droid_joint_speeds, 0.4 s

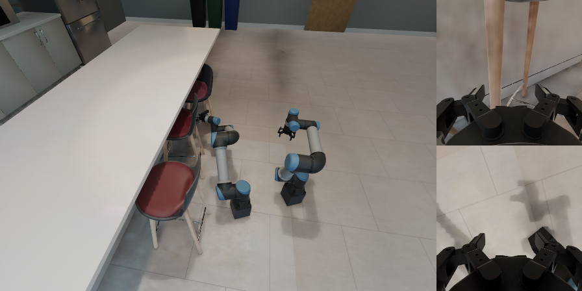R joints -204 -116 115 -89 -89 18, 332 -245 468, 0 2 -100, -67 -74 -2, 85. L joints -187 -35 65 -189 -48 -10, 922 449 400, 76 59 -27, 60 -80 -8, 85. Camera -834 661 1746, 68 -17 -71, -25 -97 0

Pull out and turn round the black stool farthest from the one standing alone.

[0.00, 0.00, 0.00, 0.00, 0.00, 0.00, 0.00, 0.04, 0.06, -0.10, 0.02, 0.06, 0.12, 0.00]
